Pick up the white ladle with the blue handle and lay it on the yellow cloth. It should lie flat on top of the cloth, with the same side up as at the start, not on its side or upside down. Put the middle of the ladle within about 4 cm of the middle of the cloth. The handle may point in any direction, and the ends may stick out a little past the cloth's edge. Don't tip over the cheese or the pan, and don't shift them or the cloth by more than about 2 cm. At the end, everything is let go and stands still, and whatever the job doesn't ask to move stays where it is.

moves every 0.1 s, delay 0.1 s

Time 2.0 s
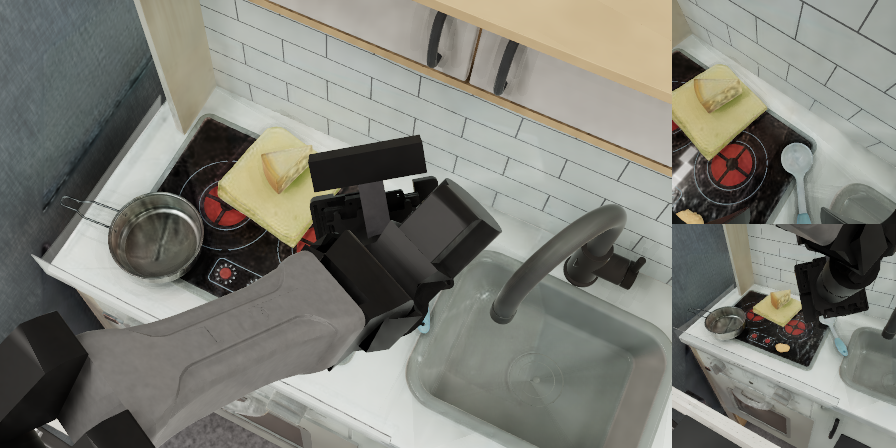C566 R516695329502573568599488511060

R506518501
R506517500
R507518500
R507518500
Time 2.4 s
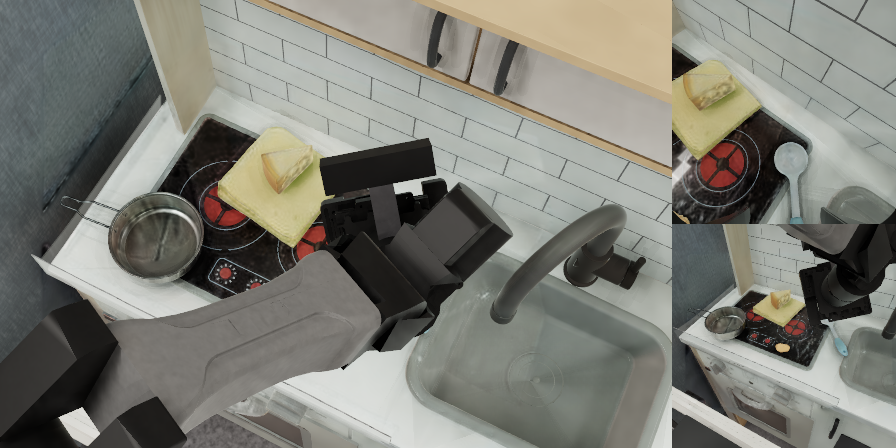C566 R518697329502573568599487511060

R504516500
R501514499
R500512499
R500512499
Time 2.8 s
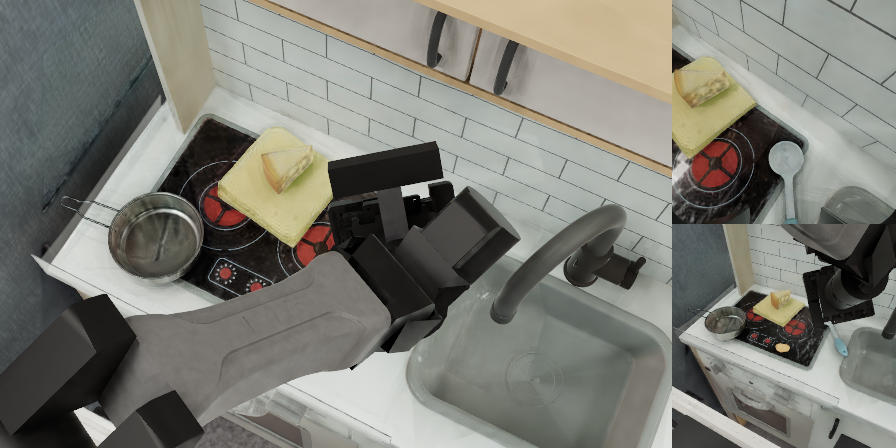C566 R519698329502573568598487511060

R500512499
R500512499
R499511498
R499507498
R499502499
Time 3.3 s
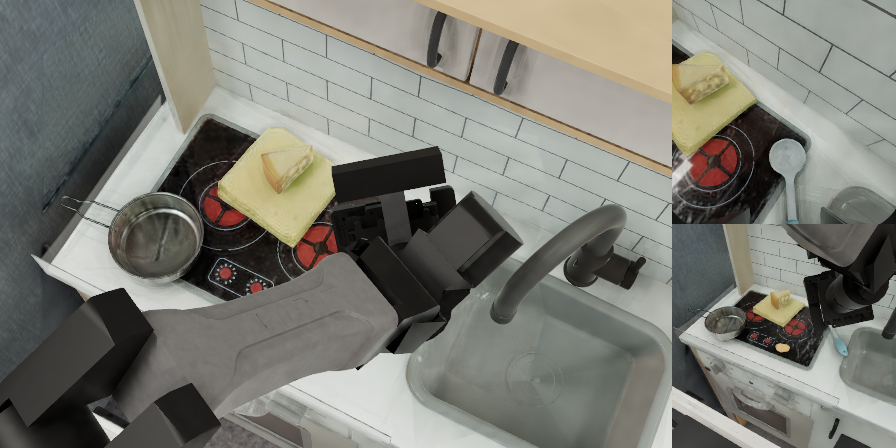C566 R519700329500573568599489512060

hold
hold
R504507494499502501480
R509513489498504502480
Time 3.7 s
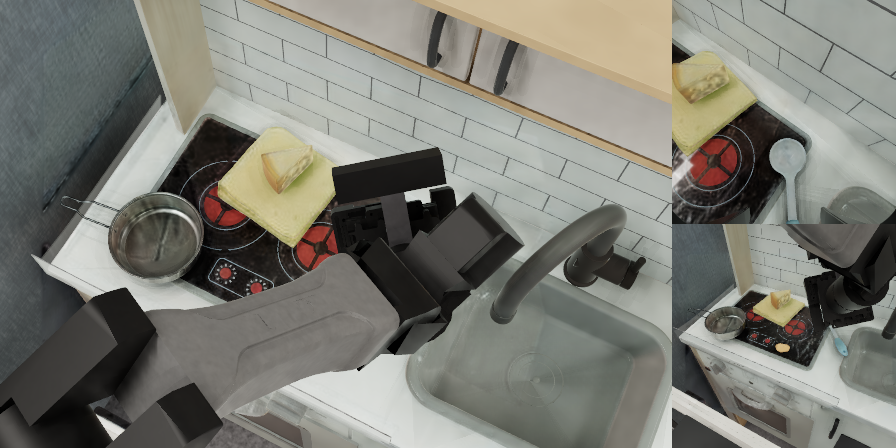C566 R519700329500573568599489512049

R511518486497505503491
R509521485496505504510
R508501492499503499500
R508481498502502495500
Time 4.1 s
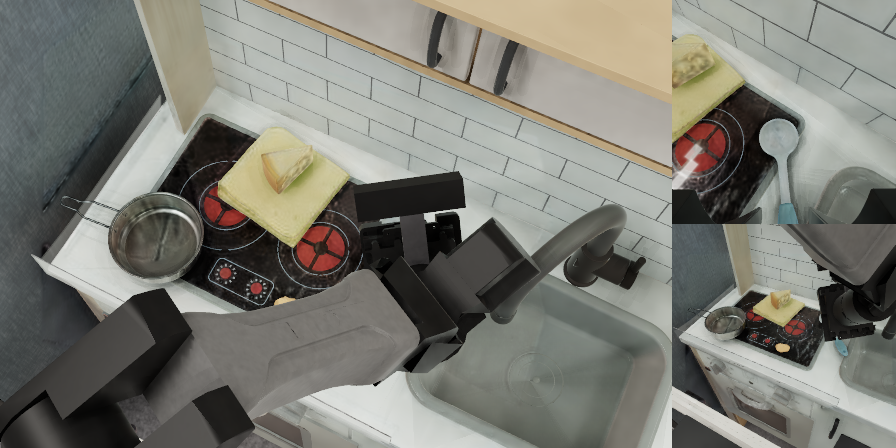C566 R522706325500575566599493507039

R505485500502501496500
R503492499501501497500
R502497499500501498500
R501501498499501499500
R500504497498501500500
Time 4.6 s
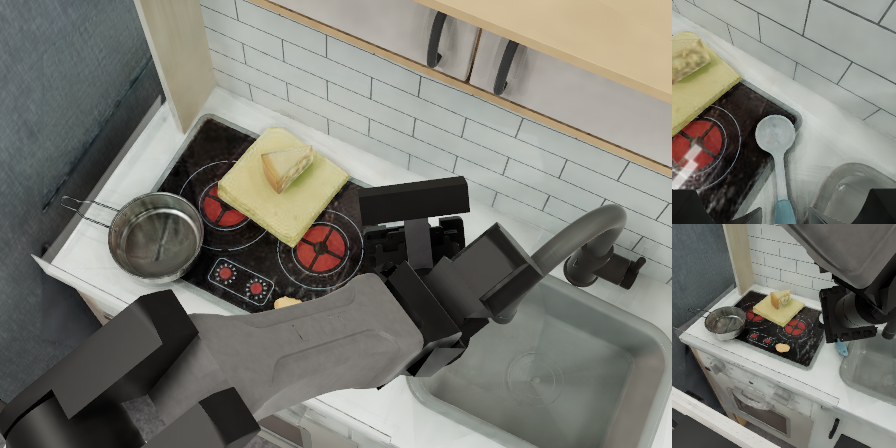C566 R523706325501575566599492507039

R499507497498501501500
R498510496497501502500
R498513496497501502500
R497513496497501502500
R498510496497501502500
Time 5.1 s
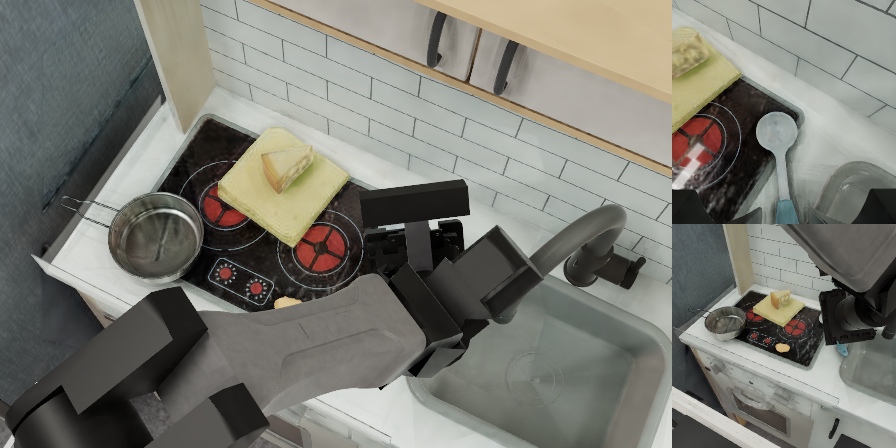C566 R522708324499576565600494507039

R499506497
R499505497
R500503497
R500502497
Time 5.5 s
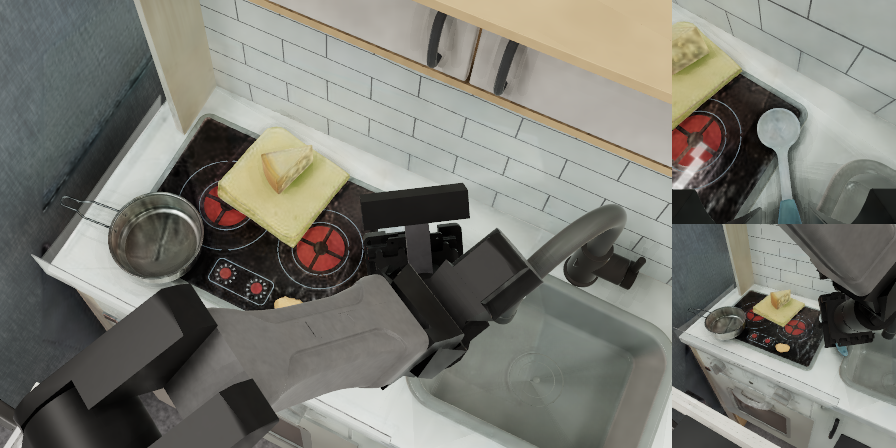C566 R522709324499576565600495507039

R500502497
R500502498
R500502498
R500502498
R500501498
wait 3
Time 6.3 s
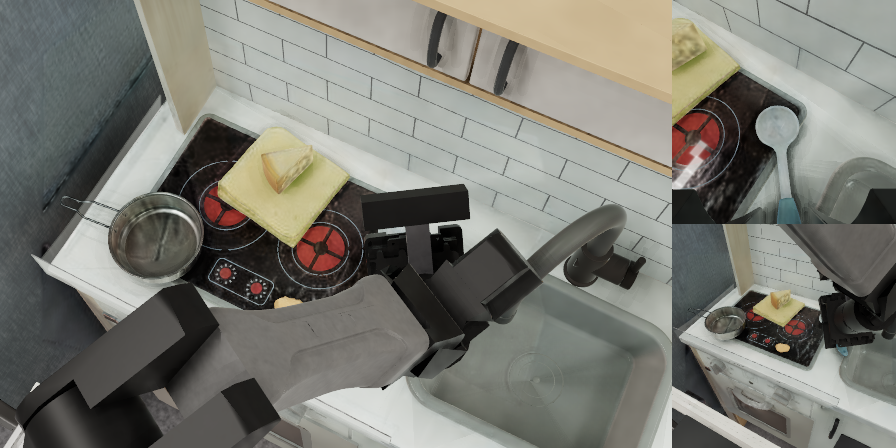C566 R522709324500577564600495507039

R498500499
R498500499
R498500499
R497501499500500501491
R498502499500500501491
R498501499500500501466
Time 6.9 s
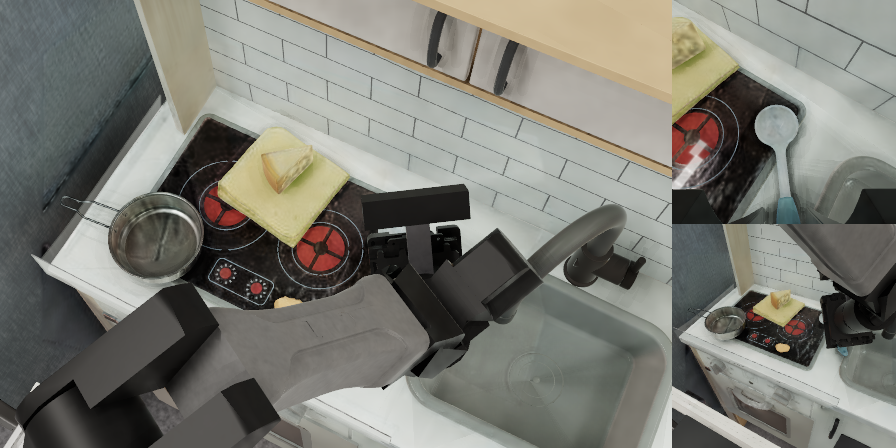C566 R522709324500577564600495507022

R498501499500500501476
R498502499500500501482
R498501500500500500486
R498501500500500500486
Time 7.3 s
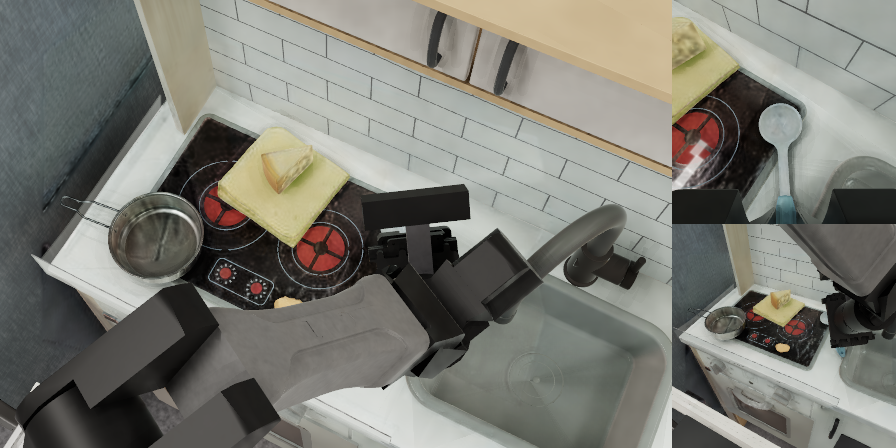C566 R522710324499577564600495506015

R498501500500500500486
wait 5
R499501499
hold
hold
R498491500500502500490
R495480501501505500490
R492474503501512500490
R491467506502518500490
R491464512504522498490
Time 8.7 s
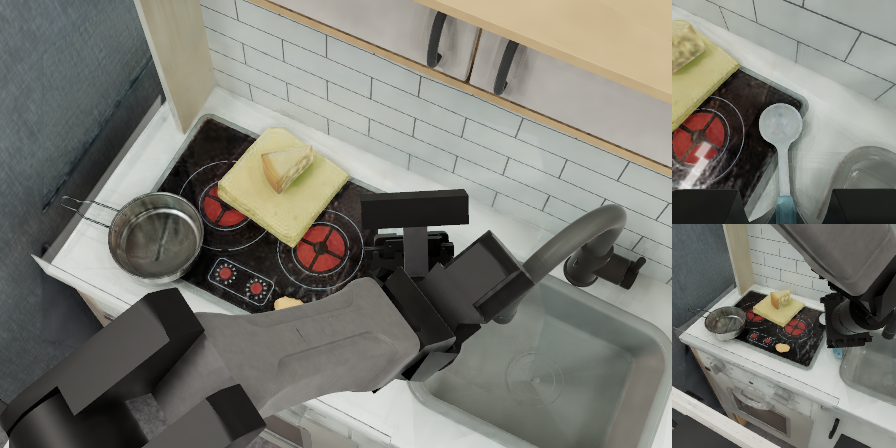C566 R518707322502579562600499497015

R494465517506525497490
R494469518506527497490
R494473519506528497490
R494475520507529497490
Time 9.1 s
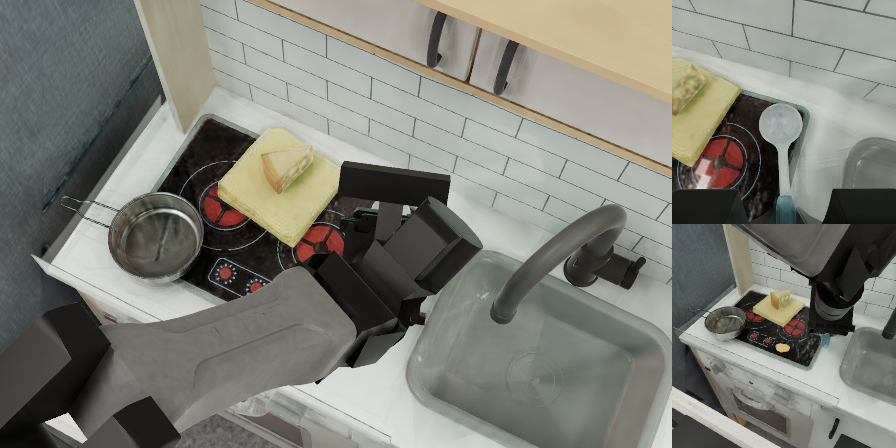C566 R512702326516578560597499475015

R493476520507529497490
R493477520507530496490
R493478520508530496490
R493479519508530496490
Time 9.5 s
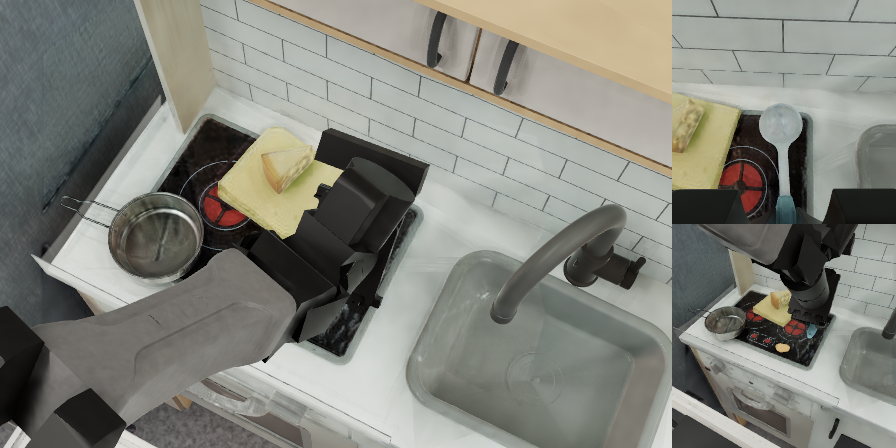C566 R506700332531578555587499452015

R492481518508531497490
R492481518508531497490
R491482518508531497490
R488483521508525496490
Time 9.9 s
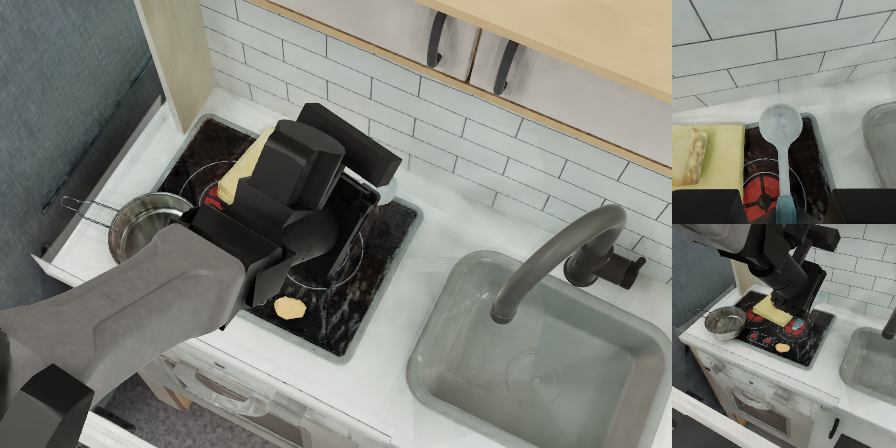C566 R501699337546576546572499430015

R486485522507520497490
R487487522505515497490
R493488519504511498490
R495493516502507499490
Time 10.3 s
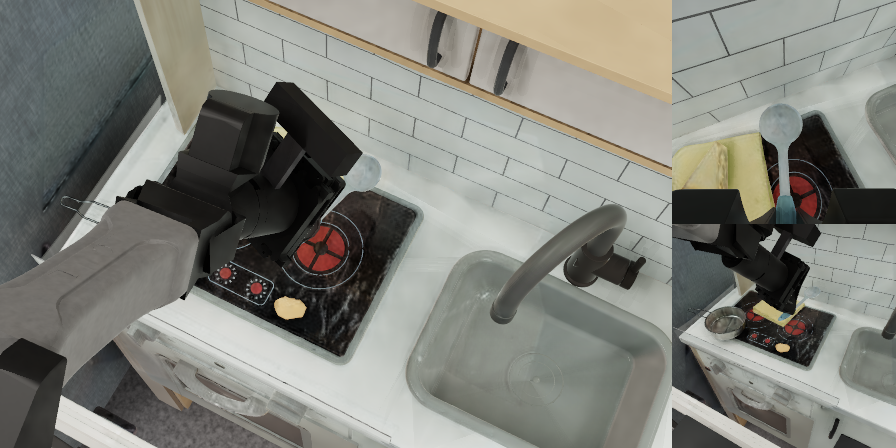C566 R495697343555572542561500421015

R495497513501505500490
R493499512
R492498513
R493496513
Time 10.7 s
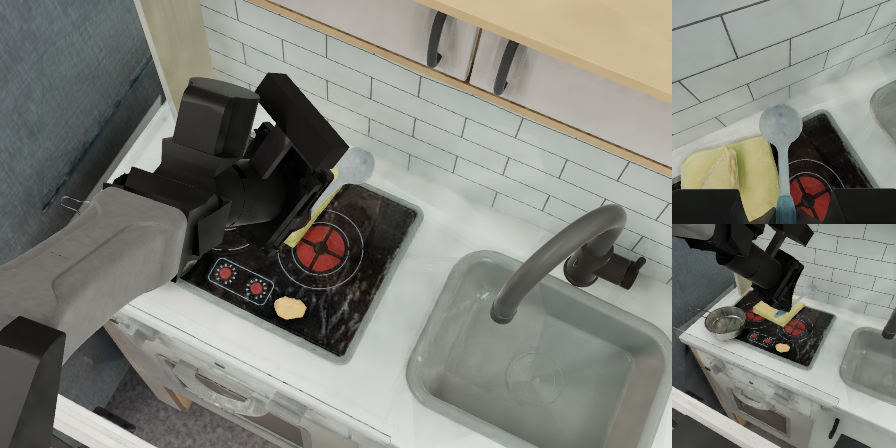C566 R493698345556572540558501418015

R494495514
R494495514
R494496514
R496496511
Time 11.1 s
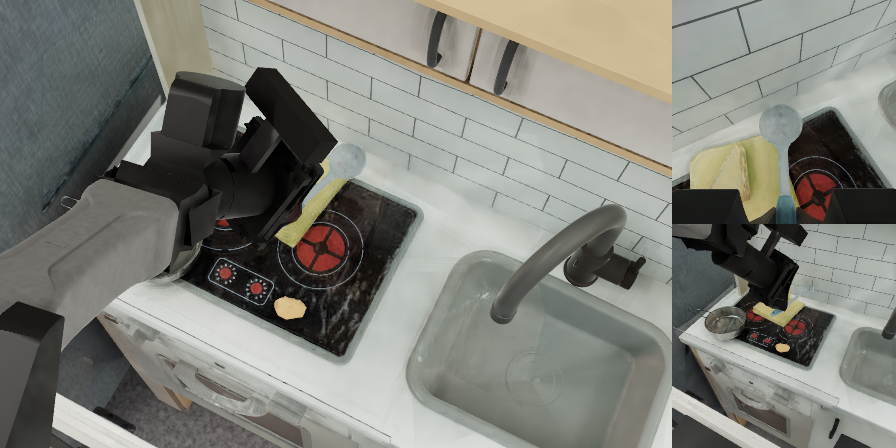C566 R491699347556572540557501418015

R498495509
R500494508
R500493508
R500494508
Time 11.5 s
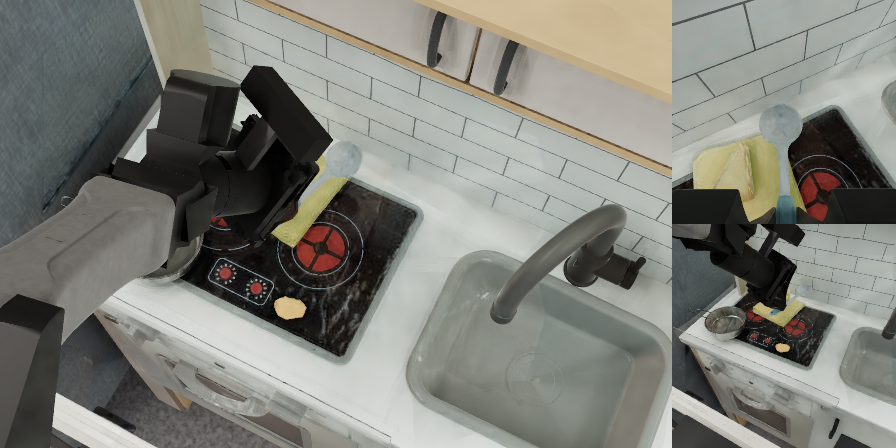C566 R491699348557572540557501418015

R499494507
R499498503
hold
R500502498
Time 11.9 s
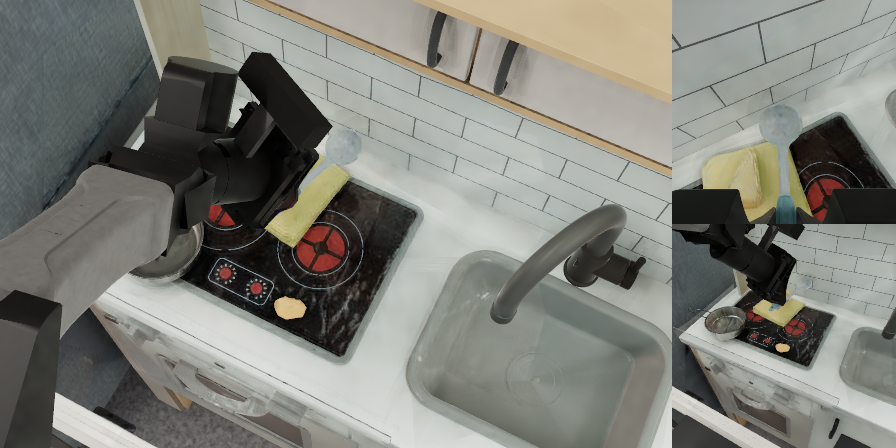C566 R491697350557572541557501418015

hold
hold
hold
hold
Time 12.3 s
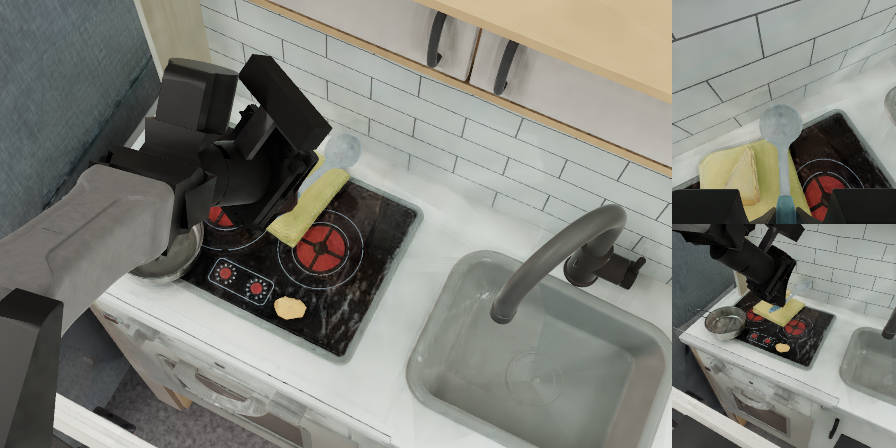C566 R491698349556572540557500418015

R498506501498499500490
R495512501497499501490
R495513501497499501490
R494513500497499501490
R495509500498499501490
R496509500
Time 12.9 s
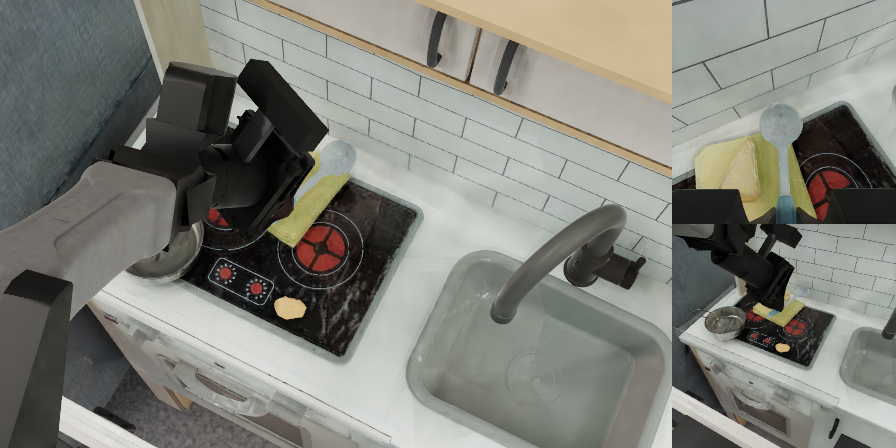C566 R489702349555574538558498419015

R496508500498499501490
R496509500
R496509500498499501490
R497507500
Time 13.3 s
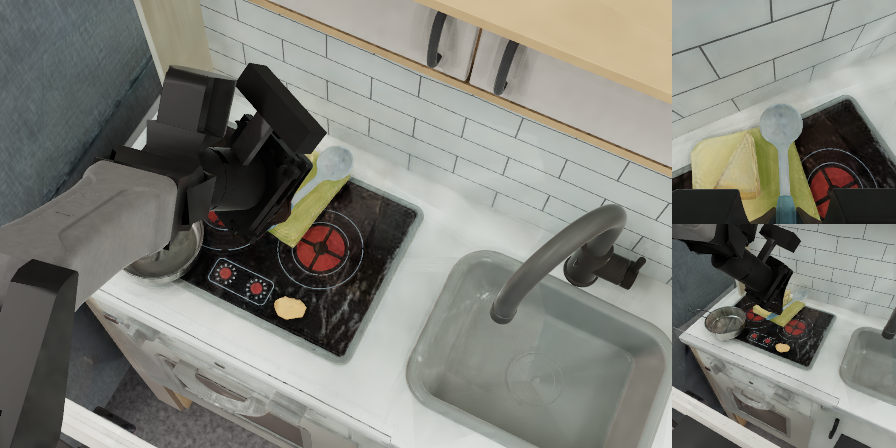C566 R488705349554576536559496419015

R497506500
R498504500
R498503500
R498503501
R498503501
R498503501
R498503501
R498502501
R499502501
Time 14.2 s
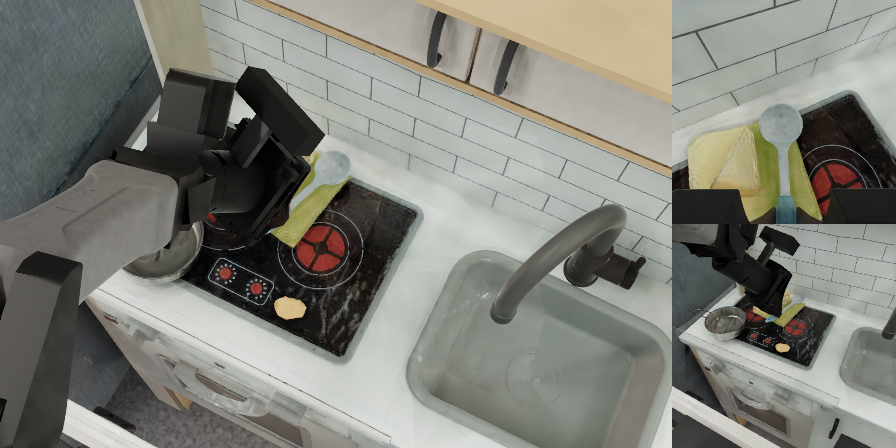C566 R488706348554576535559496419015

hold
hold
hold
hold
hold
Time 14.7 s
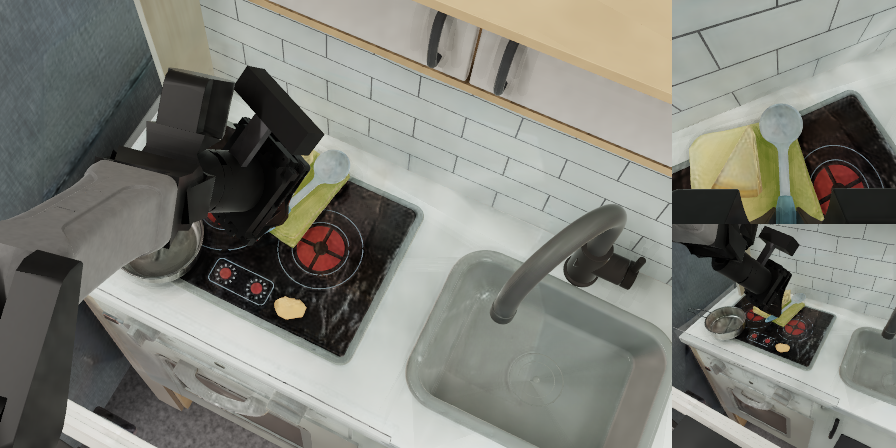C566 R488706349554576536559496419015

R499502498
R499502498
R499501498
hold
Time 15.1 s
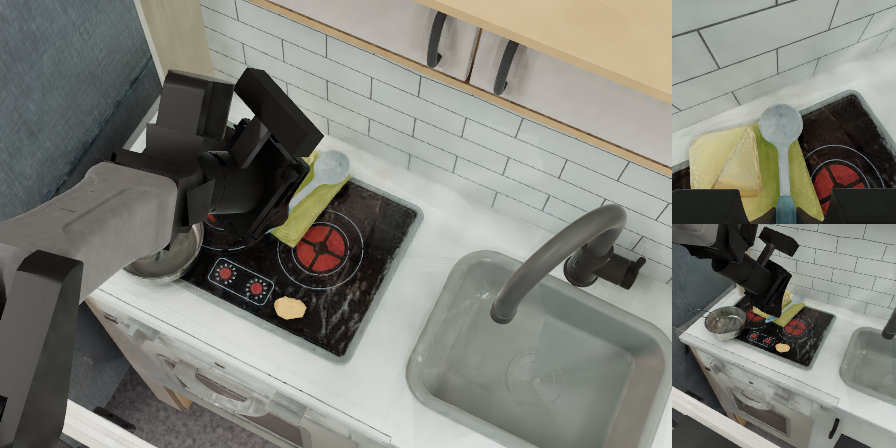C566 R488706349554576536559496419015

hold
R500500499499500501518
R500500499499500501518
R500500500499500500517
hold
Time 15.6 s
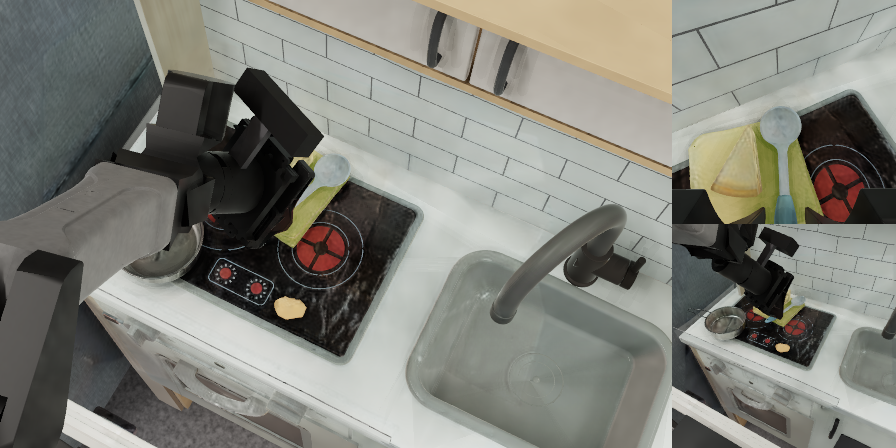C566 R488706349554576536559496419032

hold
hold
hold
hold
R500490502502500500500
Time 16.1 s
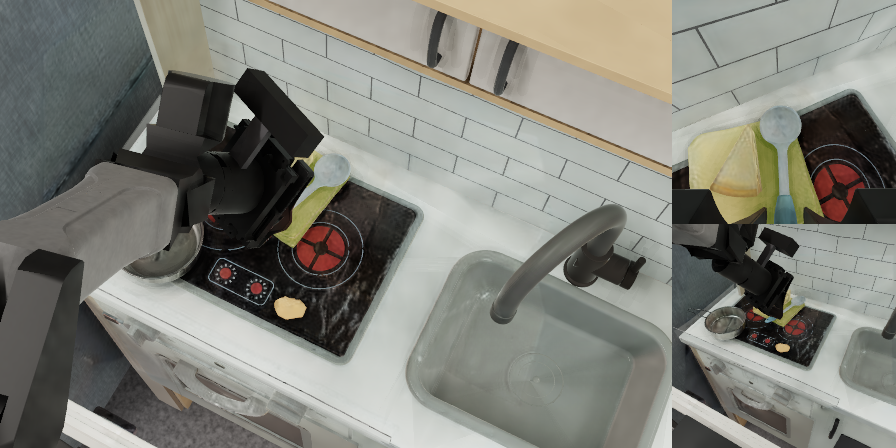C566 R488707349554576536559496419031

R501480504505500499500
R500472500506500499500
R498464496508500498500
R496459489508500498516
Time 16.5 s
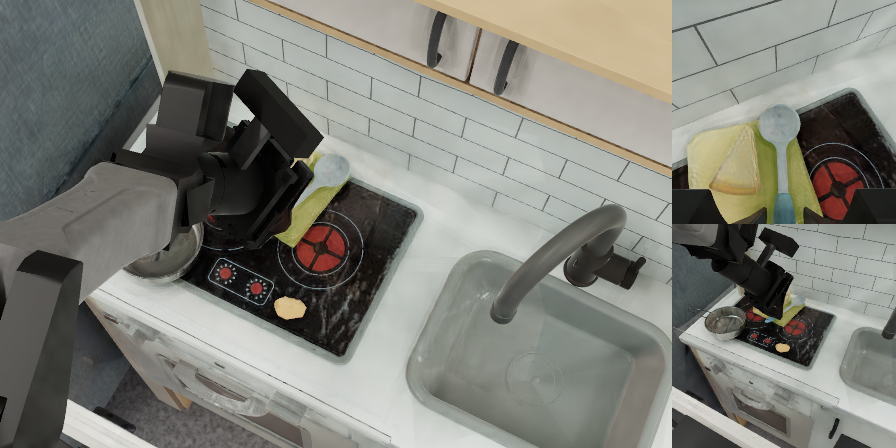C566 R488702348555575538559498419035

R494461482508500498516
R491472475505500499535
R490481471502500499525
R492490478500500500516
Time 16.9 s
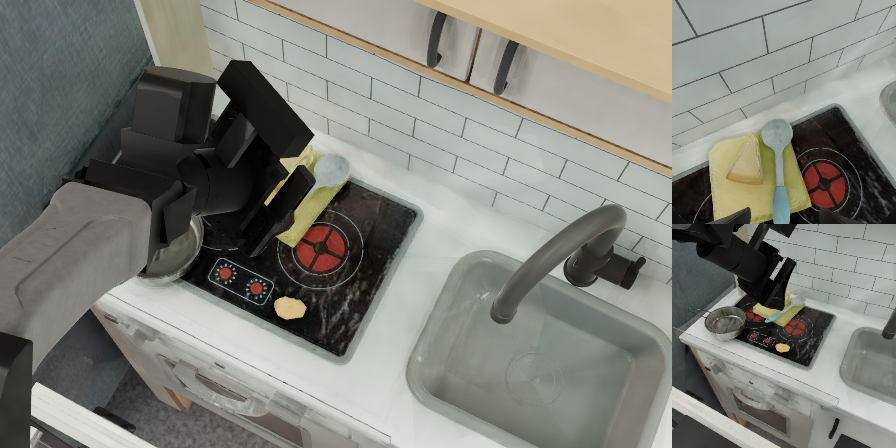C566 R486693344556571543559502419076

R495494485
R497496491
R497496492
R498496492
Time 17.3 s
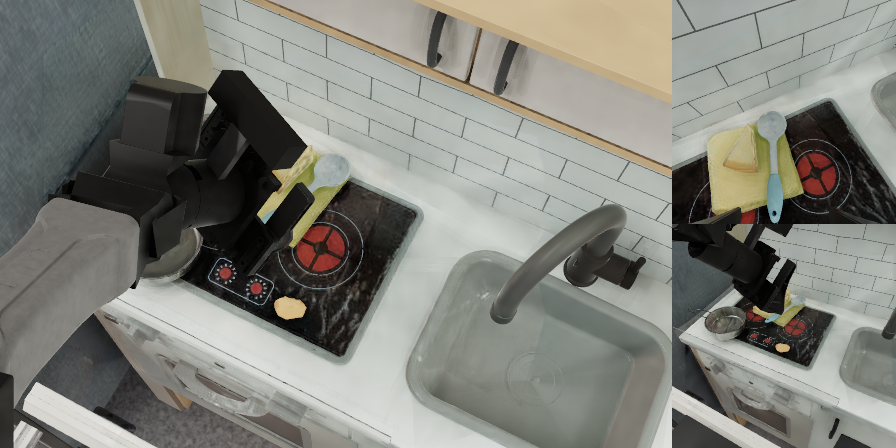C566 R486693342556572542559502419075

R498496493
R498496494
R499496497
R500498499
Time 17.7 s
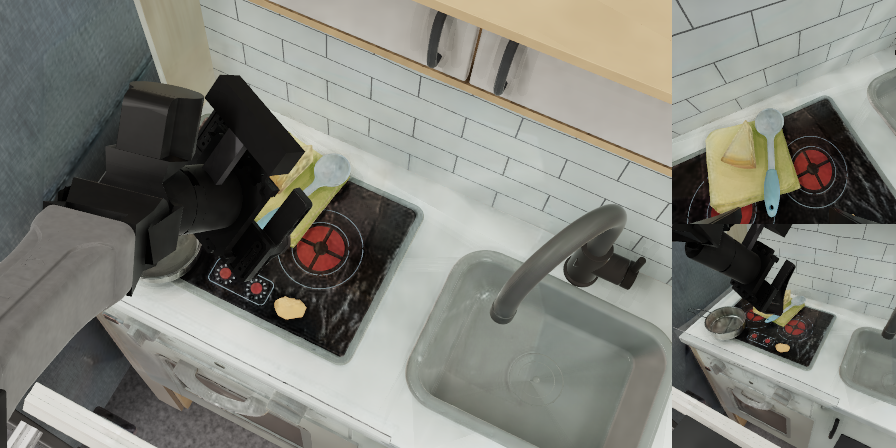C566 R485692341556571543559502419075

hold
hold
hold
hold
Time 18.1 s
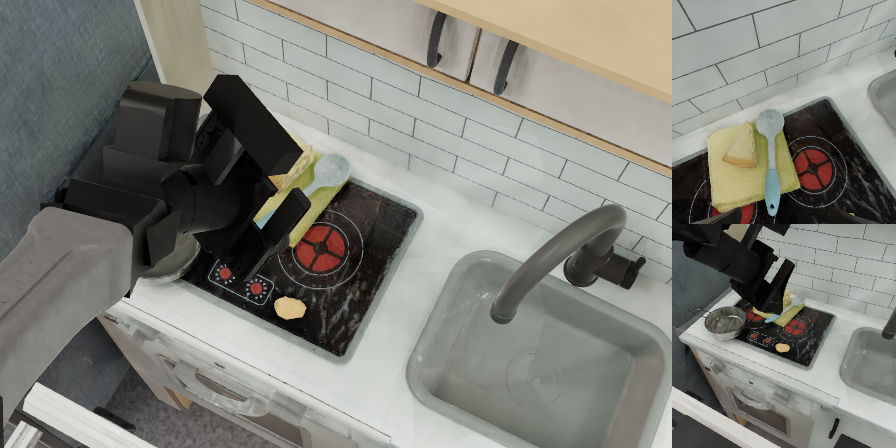C566 R485692341556571543559502419075

hold
hold
hold
hold
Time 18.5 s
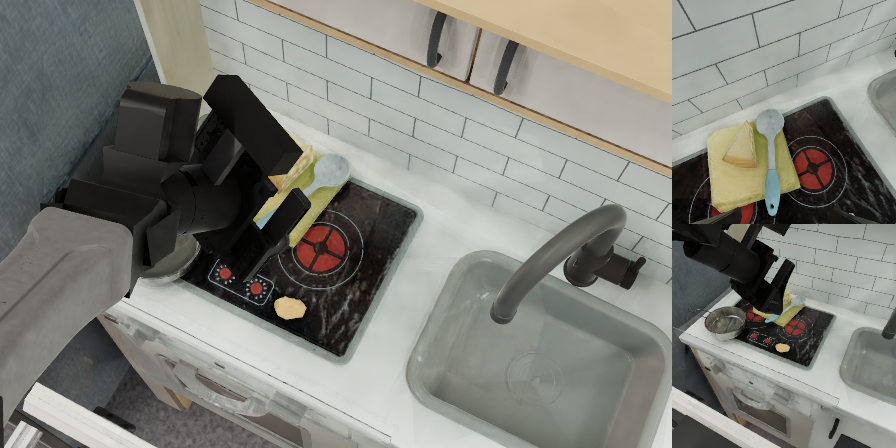C566 R485692341556571543559502419075

hold
hold
hold
hold
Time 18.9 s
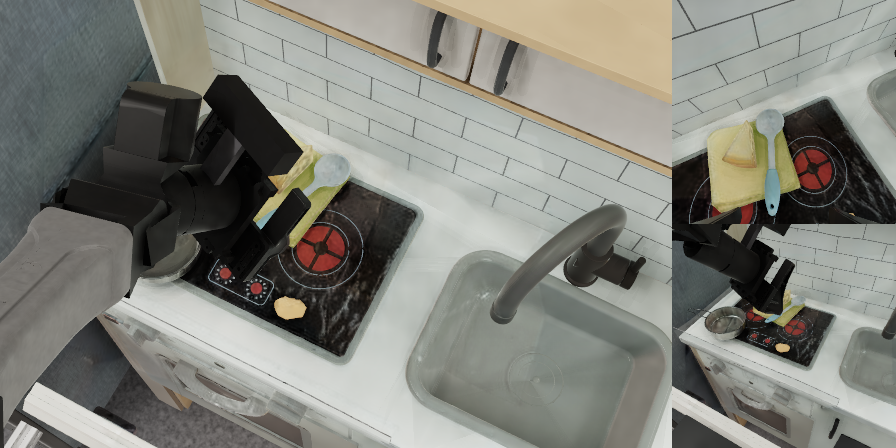C566 R485692341556571543559502419075

done
